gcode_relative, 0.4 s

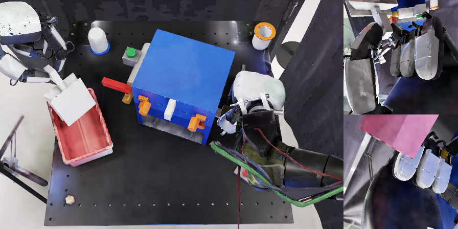R 445 -134 54, 24 56 -79, -92 39 0, 23, tips 33 93 70, 33 45 76, 25 75 6, 39 75 -6, 52 74 -22. L 473 205 163, -48 -59 -65, 78 -62 -1, 11, tips 24 -85 65, 22 -47 69, 23 -72 9, 39 -70 -3, 56 -67 -12. Camera 149 -8 721, 40 -1 -92, 0 -100 1

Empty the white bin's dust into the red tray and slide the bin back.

T1 G91 G1 X0.0 Y0.0 Z0.0 A0.0 B0.0 C0.0 S0.0
T2 G91 G1 X-13.8 Y-11.7 Z4.1 A6.3 B-7.5 C-7.2 S0.0
